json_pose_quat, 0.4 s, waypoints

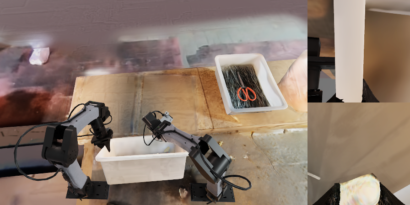R 329 -36 24, 42 6 -90, -56 -76 -32, 44. L 184 220 75, -65 -23 -73, 26 -96 6, 12. Camera 17 -42 922, 47 3 -88, 2 -100 -2
{"right": {"position": [0.329, -0.036, 0.024], "rotation": [0.104, -0.919, 0.329, -0.193], "gripper": 0.044}, "left": {"position": [0.184, 0.220, 0.075], "rotation": [0.078, 0.922, 0.112, -0.362], "gripper": 0.012}}

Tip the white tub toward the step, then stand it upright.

{"right": {"position": [0.295, -0.057, 0.053], "rotation": [0.072, -0.916, 0.346, -0.189], "gripper": 0.030}, "left": {"position": [0.188, 0.219, 0.075], "rotation": [0.089, 0.928, 0.108, -0.345], "gripper": 0.000}}
